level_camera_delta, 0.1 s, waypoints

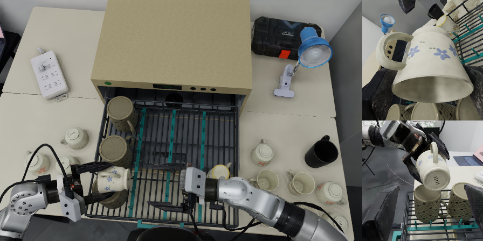R -56 650 128, -99 9 9, 9 1 100, 69. L -164 682 149, 93 27 27, -1 72 -69, 67. Camera 958, 0 92 40, 100 0 0

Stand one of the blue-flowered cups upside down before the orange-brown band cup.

R500499500500500501501 L515488496498501484484
